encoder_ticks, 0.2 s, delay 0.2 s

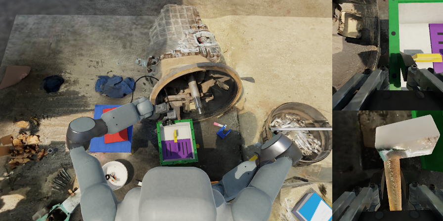R joints -1 53 -118 114 49 -21 40, 172 -102 92, 26 32 -91, 97 -8 25, 26. L joints -5 -63 77 -67 -48 16 32, 511 -11 164, 6 -53 -84, -99 -12 0, 16. Camera 7 17 1583, 38 1 -93, 2 -100 -1
2036,2648,705,3340,2605,1804,2504,26,1994,1328,2929,1291,1506,2232,2412,16

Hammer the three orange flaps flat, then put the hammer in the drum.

2070,2625,689,3372,2599,1801,2494,0,1995,1329,2929,1286,1506,2233,2411,45
